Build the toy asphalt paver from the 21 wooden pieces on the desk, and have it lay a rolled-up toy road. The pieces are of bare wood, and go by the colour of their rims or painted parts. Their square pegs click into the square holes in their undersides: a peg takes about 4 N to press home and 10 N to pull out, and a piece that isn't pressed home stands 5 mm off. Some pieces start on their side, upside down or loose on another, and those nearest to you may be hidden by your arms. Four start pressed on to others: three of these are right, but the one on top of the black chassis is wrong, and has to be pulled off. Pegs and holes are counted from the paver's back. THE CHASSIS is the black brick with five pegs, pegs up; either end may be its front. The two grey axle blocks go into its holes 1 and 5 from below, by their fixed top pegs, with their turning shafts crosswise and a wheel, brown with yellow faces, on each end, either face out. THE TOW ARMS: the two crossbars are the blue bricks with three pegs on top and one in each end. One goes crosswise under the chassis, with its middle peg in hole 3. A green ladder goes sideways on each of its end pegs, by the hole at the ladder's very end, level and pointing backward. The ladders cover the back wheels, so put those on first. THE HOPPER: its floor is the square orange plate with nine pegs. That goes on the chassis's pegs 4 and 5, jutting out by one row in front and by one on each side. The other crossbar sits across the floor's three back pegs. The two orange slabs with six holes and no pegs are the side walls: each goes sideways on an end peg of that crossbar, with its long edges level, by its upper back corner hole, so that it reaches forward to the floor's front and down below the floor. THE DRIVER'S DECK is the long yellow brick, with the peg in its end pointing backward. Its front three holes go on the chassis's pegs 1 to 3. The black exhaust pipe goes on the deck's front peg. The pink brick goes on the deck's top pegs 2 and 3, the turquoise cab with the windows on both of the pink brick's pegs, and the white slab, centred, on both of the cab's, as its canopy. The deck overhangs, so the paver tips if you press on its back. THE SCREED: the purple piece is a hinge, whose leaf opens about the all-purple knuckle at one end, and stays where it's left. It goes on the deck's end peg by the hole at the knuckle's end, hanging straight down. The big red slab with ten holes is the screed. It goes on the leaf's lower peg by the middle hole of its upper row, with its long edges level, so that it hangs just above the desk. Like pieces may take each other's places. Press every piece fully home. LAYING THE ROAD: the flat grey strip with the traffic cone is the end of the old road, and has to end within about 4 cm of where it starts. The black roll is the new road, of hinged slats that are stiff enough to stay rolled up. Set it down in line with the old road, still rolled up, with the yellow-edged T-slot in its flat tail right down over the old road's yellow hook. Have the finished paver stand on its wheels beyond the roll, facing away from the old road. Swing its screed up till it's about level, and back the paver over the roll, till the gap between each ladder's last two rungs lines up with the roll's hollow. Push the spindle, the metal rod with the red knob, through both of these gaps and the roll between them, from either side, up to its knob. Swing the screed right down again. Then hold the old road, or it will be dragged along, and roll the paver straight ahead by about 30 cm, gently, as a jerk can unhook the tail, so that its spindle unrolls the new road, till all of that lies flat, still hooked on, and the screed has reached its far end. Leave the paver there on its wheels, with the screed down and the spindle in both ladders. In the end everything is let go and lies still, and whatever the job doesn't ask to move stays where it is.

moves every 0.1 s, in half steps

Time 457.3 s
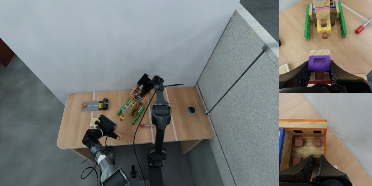C556 R505732414459587527555500584013 L458728342537576553581502441031

L548548563499512485490
L527526545
L510512527
L502504512
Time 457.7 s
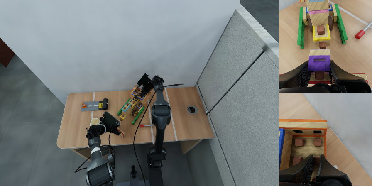C556 R505732414459587527555500584013 L462732348541575553578501438031

L501502506
L500502504
L500502504
L500500504
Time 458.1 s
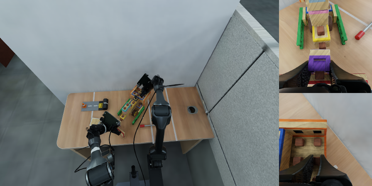C556 R505732414459587527555500584013 L462732349542574552579499438031

hold
hold
hold
L503498501504500495490
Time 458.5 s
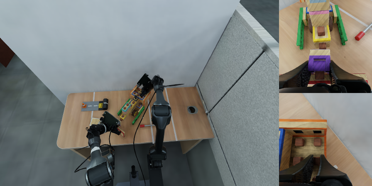C556 R505732414459587527555500584013 L462732349542574552579499439031

L505496504507500492490
L504498503506500494490
L503498501
L504498498
